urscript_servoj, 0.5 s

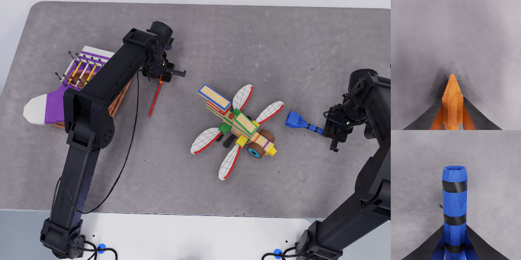R joints -17 104 75 -59 -4 96, 323 -384 49, 1 5 -100, -92 38 1, 16. L joints -23 147 134 -61 -1 -6, 522 108 13, 24 -8 -97, -26 -97 1, 15. Camera -12 -14 824, 39 1 -92, 3 -100 0
servoj([-0.2965, 1.8118, 1.3072, -1.0368, -0.0655, 1.6757]) # right
rq_move(209) # right
servoj([-0.3948, 2.5695, 2.3373, -1.0627, -0.0259, -0.0961]) # left
rq_move(211) # left

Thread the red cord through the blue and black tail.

rq_move(255) # right
servoj([-0.3974, 2.5887, 2.4996, -1.2134, -0.0256, -0.1021]) # left
rq_move(255) # left
